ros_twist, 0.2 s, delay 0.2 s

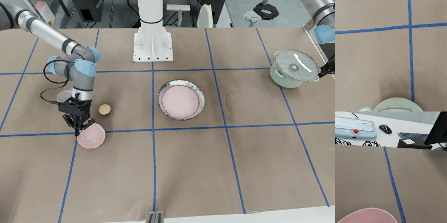R 633 -350 110, 67 -31 -67, -22 -95 22, 4. L 446 834 234, -6 9 -99, -6 -99 -9, 87. Camera 857 24 807, -41 6 -91, 6 100 3

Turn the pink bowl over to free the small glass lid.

right_twist: {linear: {x: 0.006, y: 0.038, z: 0.000}, angular: {x: -0.32, y: 0.26, z: 0.18}}
right_gripper: {position: 0.000}
left_twist: {linear: {x: 0.000, y: 0.000, z: 0.000}, angular: {x: 0.00, y: 0.00, z: 0.00}}
left_gripper: {position: 0.087}
